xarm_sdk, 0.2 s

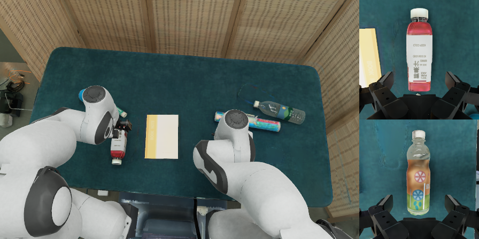R 289 -180 130, -1 0 -100, -99 12 1, 85. L 344 255 120, 0 1 -100, -5 100 1, 85. Camera -22 -26 1188, 38 2 -93, 7 -100 1
right.set_servo_cartesian([289.4, -179.7, 130.2, 179.5, -0.1, -96.9])
right.set_gripper_position(849)
left.set_servo_cartesian([344.1, 255.4, 120.2, 179.7, -0.2, -177.3])
left.set_gripper_position(849)

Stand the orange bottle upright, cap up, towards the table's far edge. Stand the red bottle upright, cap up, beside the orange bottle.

left.set_servo_cartesian([344.1, 255.6, 119.9, 179.7, -0.2, -177.2])
